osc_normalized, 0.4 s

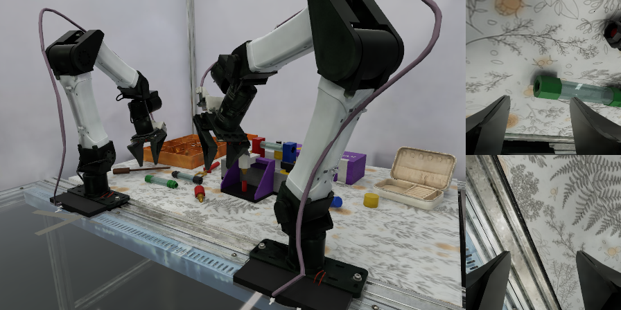R 97 -44 142, 10 55 -83, 92 -37 -13, 57. L 205 319 63, 16 -13 -98, 39 -90 18, 52. Camera -482 -471 350, 81 53 -26, 55 -84 -1

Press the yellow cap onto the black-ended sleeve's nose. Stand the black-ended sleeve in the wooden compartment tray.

[0.010, -0.281, 0.027, -0.064, 0.046, -0.128, -0.23, 0.033, -0.088, 0.000, -0.030, 0.060, 0.217, -0.09]
